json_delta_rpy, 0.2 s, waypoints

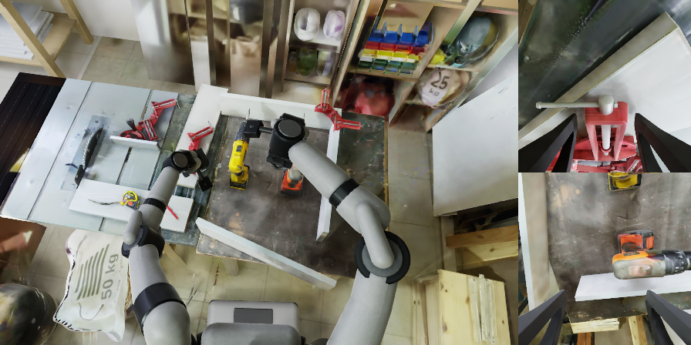R 482 -64 365, 2 7 -100, 96 -28 0, 71. L 608 246 34, 30 21 -93, -55 83 1, 51. Camera 43 -3 1172, 43 0 -90, 2 -100 2

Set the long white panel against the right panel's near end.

{"right": {"position": {"x": 0.0, "y": -0.1, "z": 0.0}, "grip": 0.80}, "left": {"position": {"x": -0.6, "y": 0.2, "z": 21.0}, "rotation": {"roll": -0.3, "pitch": 0.2, "yaw": 0.1}}}
